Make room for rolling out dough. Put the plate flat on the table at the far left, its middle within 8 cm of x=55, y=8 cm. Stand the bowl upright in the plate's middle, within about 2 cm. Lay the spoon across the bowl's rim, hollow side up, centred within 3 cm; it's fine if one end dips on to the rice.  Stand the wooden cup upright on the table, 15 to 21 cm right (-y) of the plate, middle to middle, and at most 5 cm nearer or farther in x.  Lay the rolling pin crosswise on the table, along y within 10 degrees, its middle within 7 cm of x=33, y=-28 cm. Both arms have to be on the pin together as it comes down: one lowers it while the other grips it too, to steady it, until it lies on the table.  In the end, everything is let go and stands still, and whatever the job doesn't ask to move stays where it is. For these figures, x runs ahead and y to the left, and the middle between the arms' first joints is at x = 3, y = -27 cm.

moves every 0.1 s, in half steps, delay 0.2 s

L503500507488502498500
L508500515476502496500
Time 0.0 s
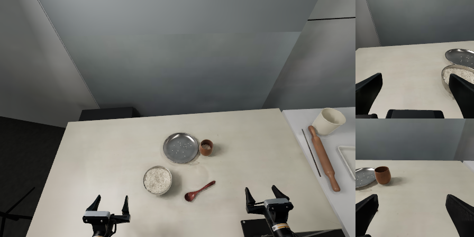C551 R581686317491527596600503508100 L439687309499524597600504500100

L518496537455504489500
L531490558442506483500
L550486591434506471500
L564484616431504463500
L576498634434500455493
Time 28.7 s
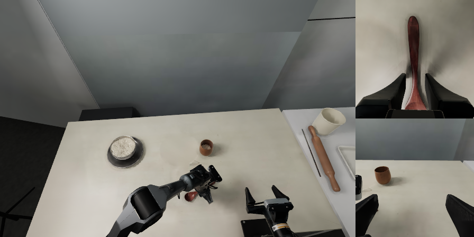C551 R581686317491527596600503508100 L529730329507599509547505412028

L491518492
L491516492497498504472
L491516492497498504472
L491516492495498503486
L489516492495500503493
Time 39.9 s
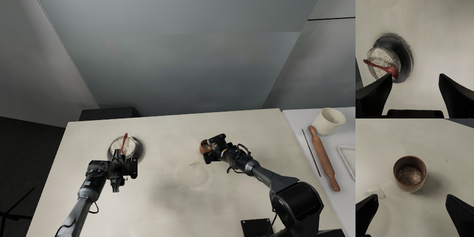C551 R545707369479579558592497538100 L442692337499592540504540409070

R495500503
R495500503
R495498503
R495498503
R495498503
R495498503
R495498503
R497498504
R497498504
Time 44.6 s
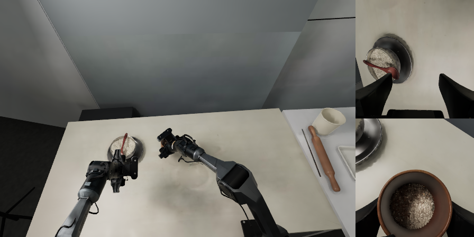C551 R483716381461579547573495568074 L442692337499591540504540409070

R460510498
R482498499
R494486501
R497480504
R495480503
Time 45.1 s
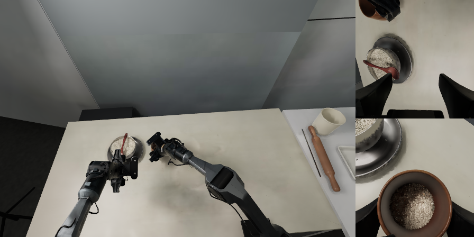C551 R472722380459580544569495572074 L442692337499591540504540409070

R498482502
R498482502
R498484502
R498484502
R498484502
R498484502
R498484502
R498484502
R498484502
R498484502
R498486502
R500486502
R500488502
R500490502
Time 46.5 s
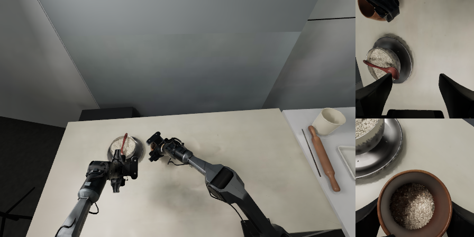C551 R472722380459580544569496572074 L442692337499591540504540409070

R500494502
R502494502
R502494502
R502496502
R502496502
R502496502
R502504502
R502512502
R502520502
R502528502
R502536502
R502542500
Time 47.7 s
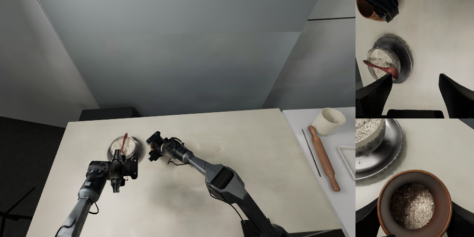C551 R472721380458579545569496572074 L442692337499591540504540409070

R502538500
R502528498
R502520500498500500527
R502516500500500500527
R502514500500500500520
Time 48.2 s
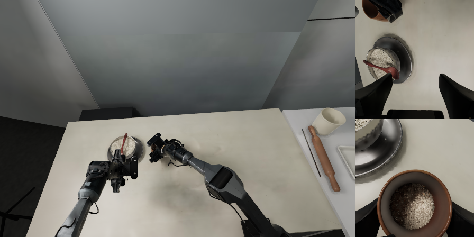C551 R472725380458579545569496572076 L442692337499591540504540409070

R504516499
R504518499
R506518499
R507518497
R516500486
R526482476497500495500
R541456460
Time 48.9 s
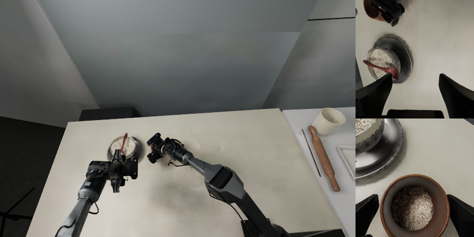C551 R471724381457578545569496572099 L442692337499591540504540409070

R548436451
R579438450497502493500
R603446454495504491500
R637476469490508484500
R660500485485512479500
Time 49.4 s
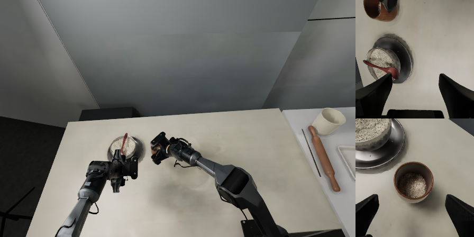C551 R480710372458579545569496572099 L442692337499591540504540409070

R676518490481514479500
R680526489479516478500
R679526484479518480496
R677524484479520482500
R675522484478522486495
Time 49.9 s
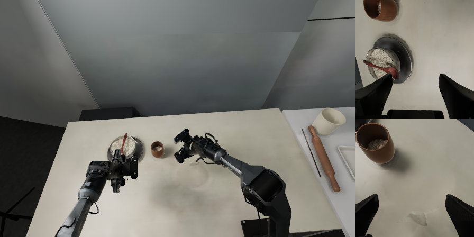C551 R512705370470586542575493566098 L442692337499591540504540409070

R675522482480524489500
R675522480479526491500
R674522479479526493500
R672522479480528497500
R670522477480530499500
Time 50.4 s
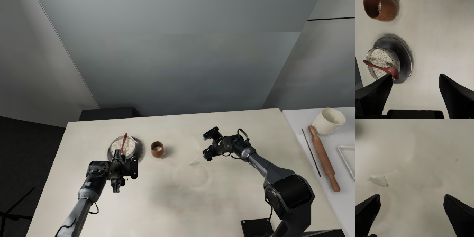C551 R547705370483591538584494553094 L442692337499591540504540409070

R670522477482532501495
R668522475481534503495
R666520474483534503500
R664520474485534506500
R662520478489532508500
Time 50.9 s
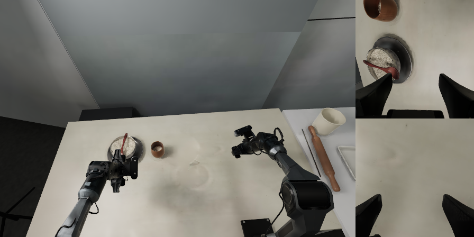C551 R582705369491594534594498533090 L442692337499591540504540409070

R661522481491530509500
R661524481492528509495
R659526481492528509495
R659526481496524510495
R657526481498522510500
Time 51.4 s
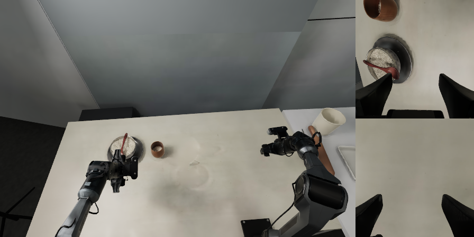C551 R617705367496594534600501510087 L442692337499591540504540409070

R657526483501518508500
R655526483503516507500
R652526484505512505500
R652526484506510503500
R642528485508506499495
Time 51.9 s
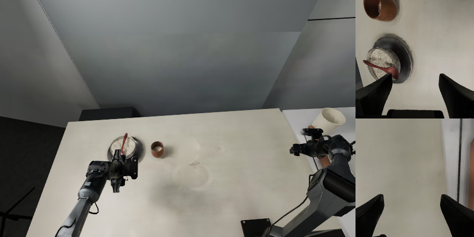C551 R653705366500592539600502494083 L442692337499591540504540409070

R632528485509504497495
R607530487507502497500
R589528490506500499500
R548528492
R515528494499498506500
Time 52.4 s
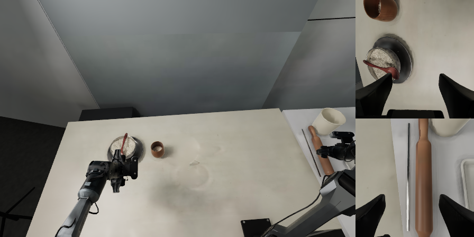C551 R683706365508588547599496489079 L442692337499591540504540409070

R495530495497500508500
R490530496494500509500
R488528496494500509500
R488528496496500510500
R488530496494500509500
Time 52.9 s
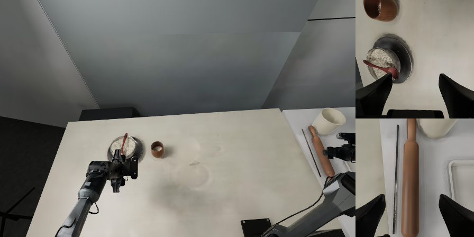C551 R688706365510587549599495489079 L442692337499591540504540409070

R488530496495500507500
R488530496494500509500
R491530494495500507500
R491530494495500507500
R489530494495500507500
R489530494494500509500
R491530494494500509500
R491530494494500509500
R488530496495500507500
R489530494495500507500
R489530494495500507500
R491530494495500507500
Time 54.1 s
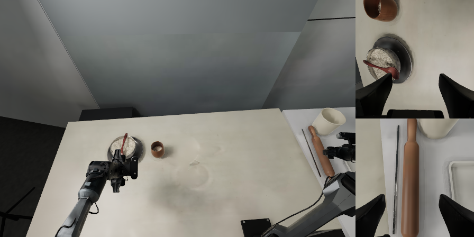C551 R688706365509587549599495489079 L442692337499591540504540409070

R491530494497500508500
R491530494497500508500
R491530494495500507500
R490528496495500507500
R490528496497500508500
R491528494497500508500
R491546505495500507492
R494564513495500507492
R496586524497500508486
R499600530497498508490
R496598536497498508490
R496590536497496508494
R495576532499498508500
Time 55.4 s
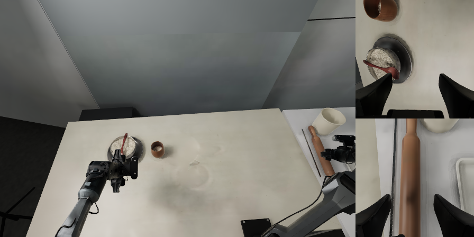C551 R689715368508587548599497489062 L442692337499591540504540409070

R494566525499500508500
R492562523499500508500
R493560521498500510500
R489550516498500510500
R487538508496500510500
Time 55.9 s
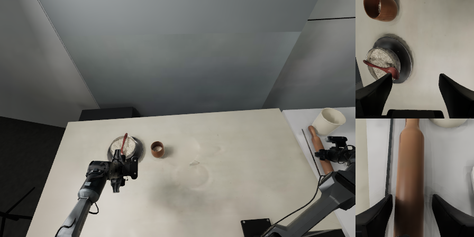C551 R691727374506587549600498491058 L442692337499591540504540409070

R484530501496500510500
R482526499496500510500
R482528499495500507462
R482528497495500507462
R484528497497500508476
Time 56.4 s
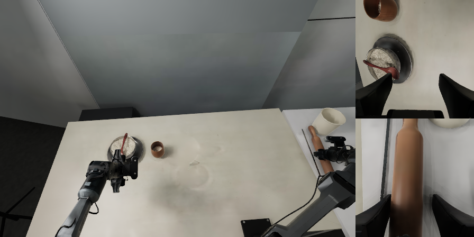C551 R691728375506587549600499491051 L442692337499591540504540409070

R485528495497500508480
R485528495495500507480
R485528495494502509480
R483506495495502507490
R481482495495500503490
R469448493496500499490
R459414493495498495490
R420410493497486493490
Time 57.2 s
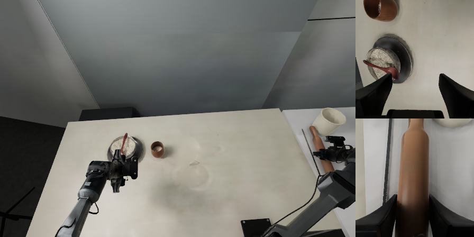C551 R690727374505587548600499491041 L442692337499591540504540409070

R386422492499474494490
R352456488500462498490
R338482490500456500490
R333494491502454500490
R335494492502454500490
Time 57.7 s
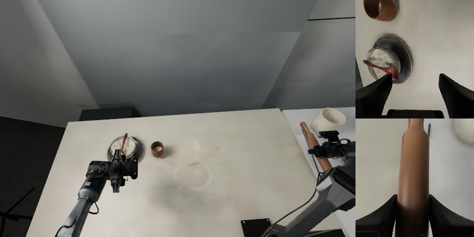C551 R670713371500589546600497505041 L442692337499591540504540409070

R336492490504454501490
R336492488504454503490
R334492485502456502490
R335494483502456502490
R333496479502456502490
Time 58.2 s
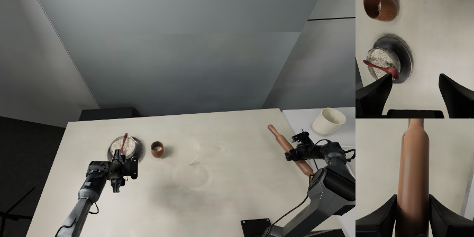C551 R637711368484588544593497538041 L442692337499591540504541409070

R334498475499454504490
R334498471499454504490
R335500467499456504490
R334500463497456504490
R334502461497456504490
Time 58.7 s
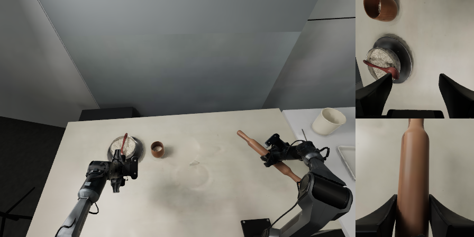C551 R604709363471588537575497566041 L442692337499591540504541409070

R334502459497456504490
R337502455497456506490
R338504451495456505490
R340504450495458503490
R340504448495458503490 L519500497495502493500
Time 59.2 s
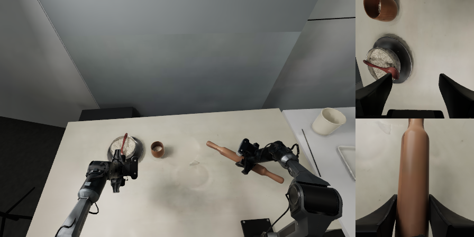C551 R571709355459588525550498587041 L442692337499591540504541409070

R343504446495460503490 L537498494490504484500
R343504446493460503490 L569496487480508472500
R342502448493460503490 L594496483472510461500
R348506453494462501490 L609498479467512456500
R356510452492464501490 L611498477465514456500
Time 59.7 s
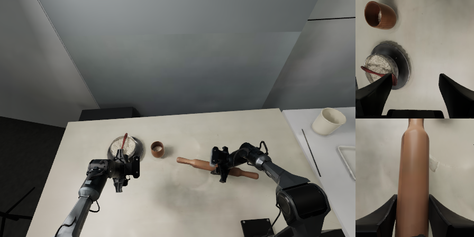C551 R538708345453588511519498598041 L448691336507593536506536407070

R387510459492472501490 L592498481470512463500
R415510464492476499490 L573498486475512470500
R455512475492486497490 L544498491483508481500
R481512483492494497490 L525498494489506490500
R498512489492498497490 L513498496495504495500
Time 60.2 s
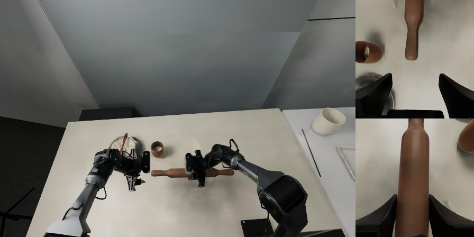C551 R513708339450587499496498600041 L465691333532593518507516402070

R502512490492500497490 L511498498
R502510490494500497490 L509500497
R502510490494500497490 L509500497
R502510490494500497490 L508500499
R502510490494500497490 L508500499
R502510490494500497490 L508500499
R502510490494500497490 L508500499
R502510490494500497490 L506500499
R501510492494500499490 L506498499
R501508492 L504498499
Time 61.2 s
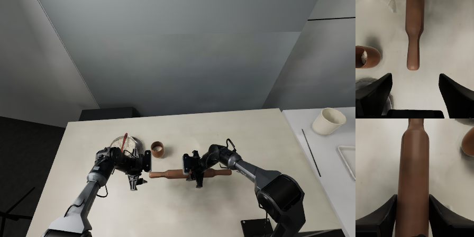C551 R511708338451587498495499600041 L467691333534593515506514401070

R501506494
R499504496
R499504496
R501504496
R499504496
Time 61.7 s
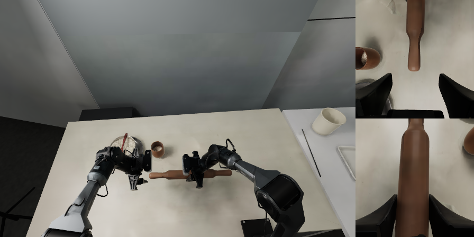C551 R512709338451587497495500600041 L467690333535593515506513401070

R499504496
R501504496
R501502496
R499502496
R499502496
R499502496
R499502496
R501502496 L512518504496500499500
R501502496 L525534508494502499500
L536554514490502498491
L543564519490502500491
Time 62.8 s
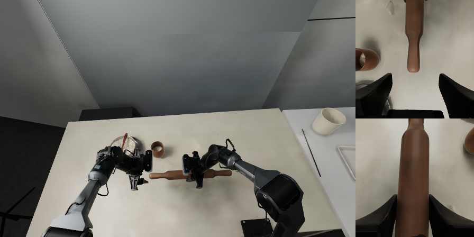C551 R512709337452587497494501600041 L468692333535593512505511401070

L536562518494500501494
L530554515
L520546511
L517546507
L508532503
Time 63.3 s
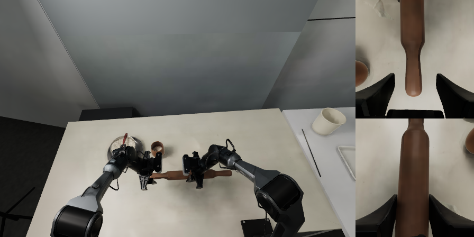C551 R512709337452587496495501600041 L476703335536593505501506400062

L502520502
L498508502500498500460
L498506502500500500460
L498506500500500500463
L498504500500498500482
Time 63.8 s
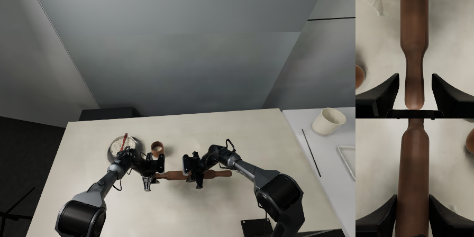C551 R512709337451587496495502600041 L478707336536593506502505400039

L496504501502498500482
L496504501500498500482
R500512502 L496518499
R500526502 L496530499
R500548502 L496552499
R497564504 L495568503
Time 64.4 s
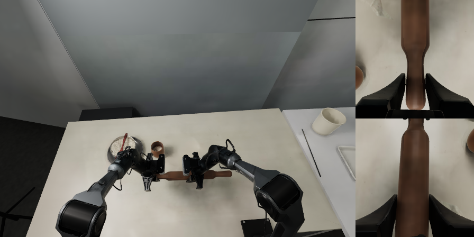C551 R512710336452587495495503600041 L478708336536593505502504400030

R497572504 L495574503
R497570504 L495568503
R499550504 L495548503
R499540506 L496538501
R499536504 L495534503
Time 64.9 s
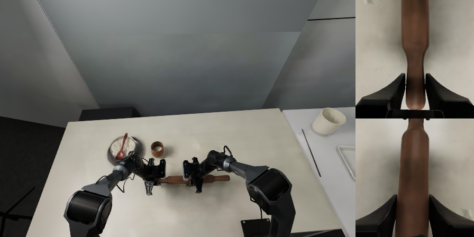C551 R512723336452587495495503600041 L478721336536593505502504400030

R500534502 L496532501
R500532500 L496526499
R500526500 L494520499
R500524500 L494516499
R500522500 L496514499
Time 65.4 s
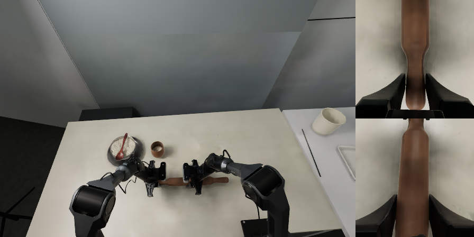C551 R512729337451587496495502600041 L478727336536593505502505400030

R502522498 L496514497
R502524498 L496514497
R502524498 L496514497
R502522498 L497514495
R502522498 L497514493
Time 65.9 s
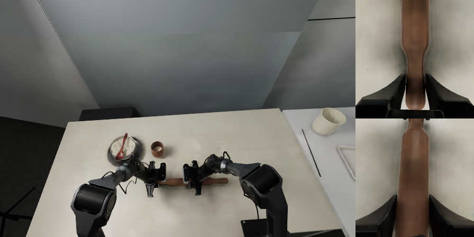C551 R511731337450587496495501600041 L478729336537593506502505400030

R503522496 L497514493
R503520496 L497514493
R503520496 L497514493
R503522496 L497514493
R503522496 L497514493
R503520496 L497514493
R502510498499500496505 L499504496500500502506
R500498500 L498492498
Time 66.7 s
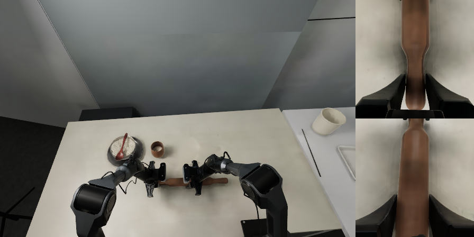C551 R511731337450586496495501600041 L478729336537593506503505400030

R500500502499500496514 L498494498500500502514
R500502502501500496507 L498496500502500502507
L498496500
R503504494 L496496501
R503506494 L496496501
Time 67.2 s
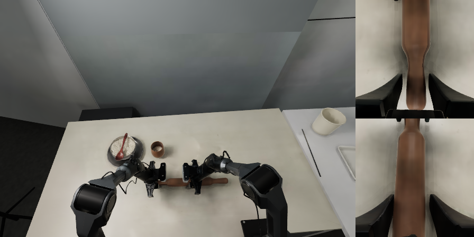C551 R511731338450587497496501600049 L478729336537593506502505400038

R503506494 L496496501
R503506494 L496496501
R503506494501496496519 L496496501500500502520
R503504494501496496519 L496496501502500502520
R503506494501496496510 L496496499502500502511
R503506496 L498496500
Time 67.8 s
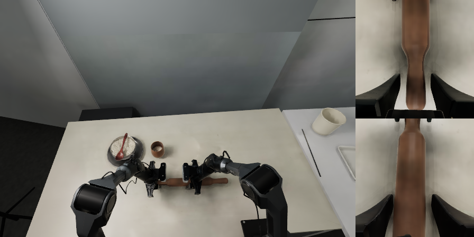C551 R511731338450587497496502600061 L478729336536593506502506400050

R503504496 L498496500
R503504496 L496496499
R513488496501496496510 L490478498500498500510
R523470496501496496510 L482460497500498500510
R541438497500496498516 L468426495500498500516
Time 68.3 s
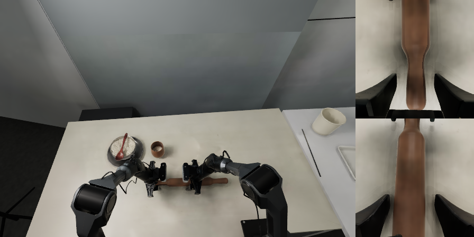C551 R511731338450587497496502600068 L478728336536593506502506400058

R557416497500496498511 L457402493500498500511
R563410496499496496511 L451394492500498502510
R566414492497496495506 L451396490500498502506
R546446493497498493500 L465434490
R527474494 L479468493
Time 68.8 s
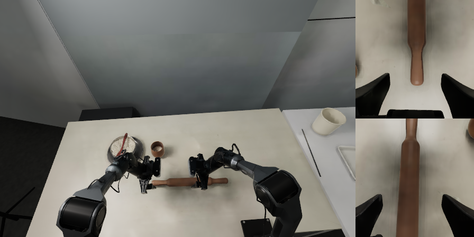C551 R518716339449586497495501600089 L473712336537593507502506400078

R513496496 L488490496
R509504497 L490496498
R509504497 L492496501
R509504497 L492496501
R509502497 L492496501
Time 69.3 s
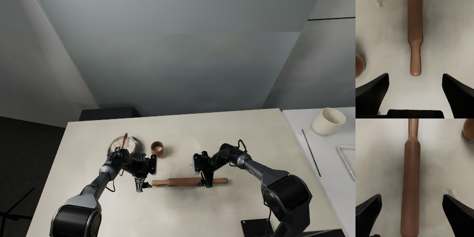C551 R522710338450587496496502600090 L470706335537593506502506400080

R509502497 L492496501
R509504497 L492496501
R509504497 L492496501
R509504497 L494498501
R509504497 L496498499
R508502499
R506502499
R504502499
hold
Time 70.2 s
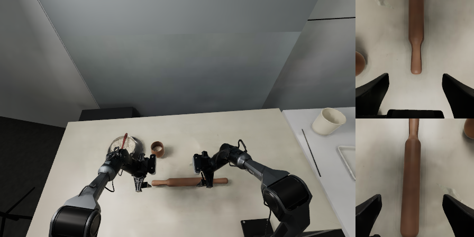C551 R522710338451587496495502600090 L469706335536593507503506400080

hold
hold
hold
hold
hold
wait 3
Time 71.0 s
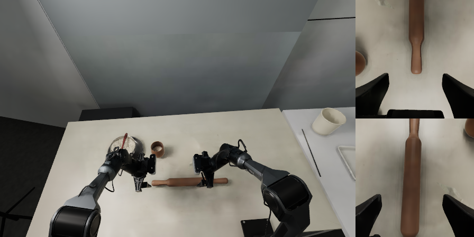C551 R523711338452587496495502600090 L469706335536593507503506400080

hold
hold
hold
hold
hold
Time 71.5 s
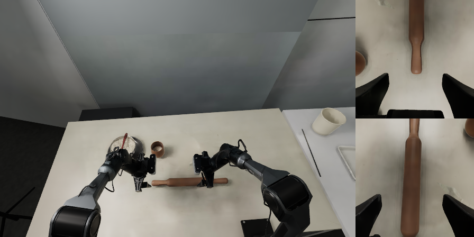C551 R523711338452587496495502600090 L469706335536593507503506400080

done
